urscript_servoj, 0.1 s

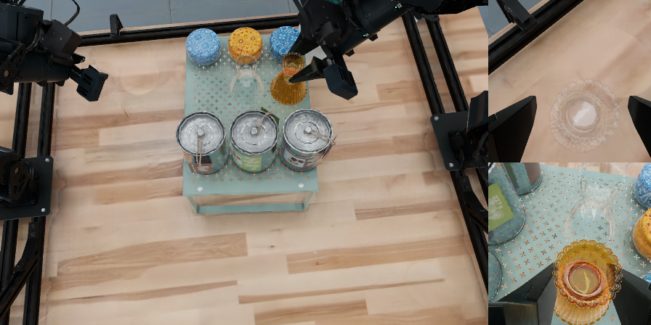R joints -23 81 68 -36 -21 -21, 99 -90 222, -8 70 -71, 99 11 0, 35. L joints 67 67 26 -12 14 16, 247 311 72, 45 -43 -78, -70 -72 0, 67. Camera -263 24 775, 35 -2 -94, -10 -99 -2
servoj([-0.3938, 1.4064, 1.1847, -0.6333, -0.3642, -0.3626]) # right
rq_move(144) # right
servoj([1.1739, 1.1628, 0.4528, -0.2043, 0.2521, 0.2767]) # left
rq_move(43) # left

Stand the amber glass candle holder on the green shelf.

servoj([-0.3938, 1.4058, 1.1836, -0.6323, -0.3642, -0.3619]) # right
rq_move(255) # right
servoj([1.1738, 1.1631, 0.4517, -0.2033, 0.2520, 0.2767]) # left
rq_move(58) # left
